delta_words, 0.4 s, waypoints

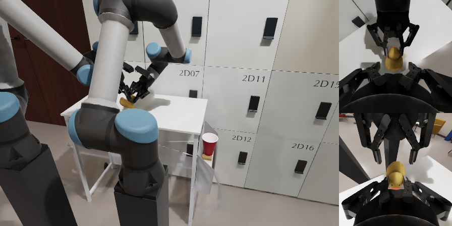R -207 475 1022, -61 64 -47, -68 -13 72, 39. L -235 443 987, 17 93 32, 68 13 -73, 85. Camera 576, 0 48 87, 100 1 0

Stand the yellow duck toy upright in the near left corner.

R right 0 tipaway 0 close 38 L right 9 down 52 away 21 tipaway 0
